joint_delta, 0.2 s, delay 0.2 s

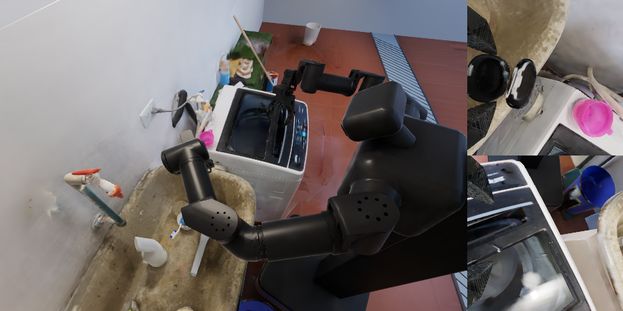R joints -28 -61 24 -113 0 40 89, 406 -276 218, -5 43 -90, 99 -8 -9, 77. L joints -80 38 -76 -77 88 68 6, 574 141 185, 29 -31 -91, -58 -81 9, 66. Camera 145 520 1018, 33 -51 -79, -83 -55 0

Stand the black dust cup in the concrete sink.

R280505773651644324652501 L516505402636296364260460
